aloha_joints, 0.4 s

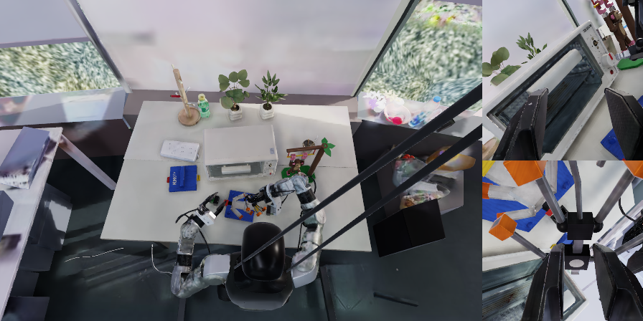R joints -80 -32 27 24 -75 -92 7, 275 30 141, -10 73 -68, -64 48 60, 20. L joints 10 39 17 -23 -18 -19 -35, 261 154 165, 78 -62 9, -48 -67 -56, 42. Camera -84 47 1137, 47 3 -88, 5 -100 -1
[0.182, 0.686, 0.305, -0.403, -0.312, -0.327, -0.612, 0.51, -1.401, -0.552, 0.478, 0.424, -1.306, -1.598, 0.118, 0.24]

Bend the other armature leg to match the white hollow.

[0.178, 0.730, 0.370, -0.390, -0.429, -0.005, -0.496, 0.51, -1.546, -0.457, 0.794, 0.343, -1.864, -1.467, -0.376, 0.00]
